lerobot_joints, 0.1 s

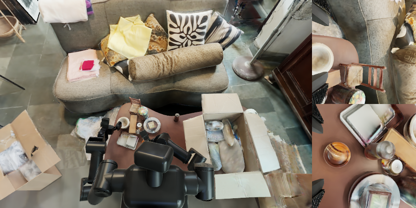R joints -24 -11 58 -97 -75 62 -59, 306 81 90, 31 21 -93, 57 -82 0, 82. L joints 16 24 15 -123 20 50 -12, 461 349 215, 80 -11 -59, -16 -99 -3, 82. Camera -32 -10 1491, 45 2 -89, 3 -100 0
{"right_j1.pos": -23.6, "right_j2.pos": -11.2, "right_j3.pos": 57.7, "right_j4.pos": -96.7, "right_j5.pos": -75.1, "right_j6.pos": 62.0, "right_j7.pos": -59.5, "right_grip.pos": 100, "left_j1.pos": 15.5, "left_j2.pos": 24.1, "left_j3.pos": 15.0, "left_j4.pos": -123.1, "left_j5.pos": 20.2, "left_j6.pos": 50.4, "left_j7.pos": -12.1, "left_grip.pos": 100}

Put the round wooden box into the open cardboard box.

{"right_j1.pos": -24.6, "right_j2.pos": -10.0, "right_j3.pos": 59.8, "right_j4.pos": -92.2, "right_j5.pos": -71.1, "right_j6.pos": 59.3, "right_j7.pos": -54.8, "right_grip.pos": 100, "left_j1.pos": 15.5, "left_j2.pos": 24.1, "left_j3.pos": 15.0, "left_j4.pos": -123.1, "left_j5.pos": 20.2, "left_j6.pos": 50.4, "left_j7.pos": -12.1, "left_grip.pos": 100}
